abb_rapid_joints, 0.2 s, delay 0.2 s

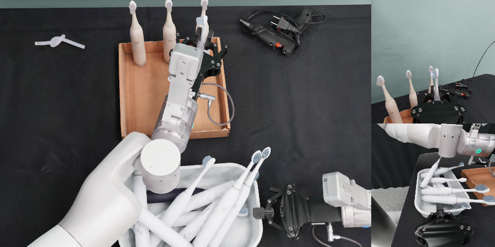R joints 26 50 -49 -77 39 -16 63, 368 -120 76, 3 96 -29, 100 -4 -1, 0. L joints -41 8 59 -62 -39 -3 27, 659 -30 163, 95 -29 -9, -29 -96 0, 13. Camera 171 7 978, 37 0 -93, -1 -100 0
T_ROB_R: MoveAbsJ [26.1,49.9,-49.4,-76.9,39.1,-16.3,63.5], vmax, fine, tool0;
T_ROB_R: g_MoveTo 0.0;
T_ROB_L: MoveAbsJ [-41.1,8.5,58.6,-62.4,-38.5,-2.8,26.6], vmax, fine, tool0;
T_ROB_L: g_MoveTo 12.7;

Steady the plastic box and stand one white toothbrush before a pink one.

T_ROB_L: MoveAbsJ [-41.2,7.8,58.7,-61.4,-38.4,-2.8,26.5], vmax, fine, tool0;
T_ROB_L: g_MoveTo 0.0;
